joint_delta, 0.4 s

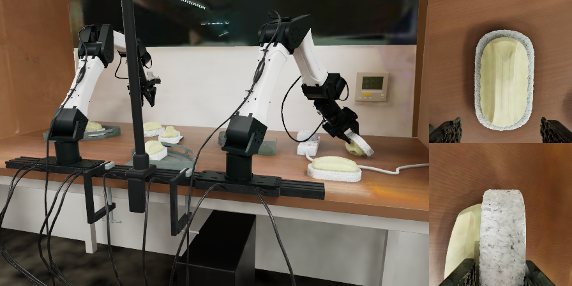R joints -29 118 72 2 15 -56, 443 -534 56, 48 -55 -69, 17 -71 69, 25. L joints 4 131 125 -65 6 18, 519 276 137, 33 -8 -94, -25 -97 0, 51. Camera -749 -422 288, 93 29 -22, 30 -95 0

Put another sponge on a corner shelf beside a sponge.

R500485506481499500487 L497512483526499496501
